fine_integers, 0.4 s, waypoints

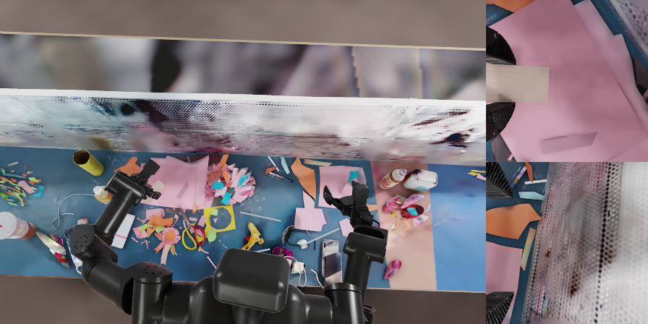R 474 -340 219, 78 22 -59, 27 -96 0, 105. L 407 454 55, 18 -10 -98, -51 -86 -1, 46. Camera 73 27 1489, 34 2 -94, 9 -100 1
47369,-34023,21916,-26684,-3601,-13628,10520,40743,45409,5493,29630,-8216,3136,4620

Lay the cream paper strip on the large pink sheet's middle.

47369,-34023,21916,-26684,-3601,-13628,10520,45369,41941,2455,30248,-6018,3388,4044
